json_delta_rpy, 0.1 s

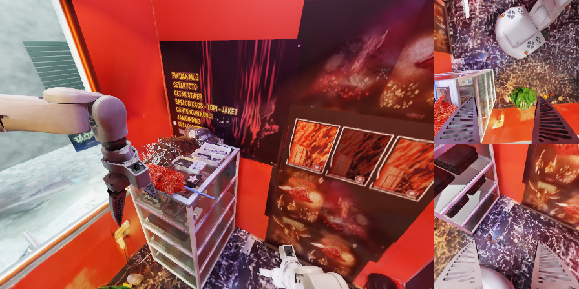R 439 -226 -214, 48 1 -88, -1 -100 -2, 119. L 449 286 178, 0 0 -100, -83 56 0, 119. Base. Camera 59 25 644, 87 0 -50, 0 -100 0

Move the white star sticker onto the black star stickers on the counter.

{"base": {"forward": 4.4, "left": -2.1, "turn_left": 0.0}}
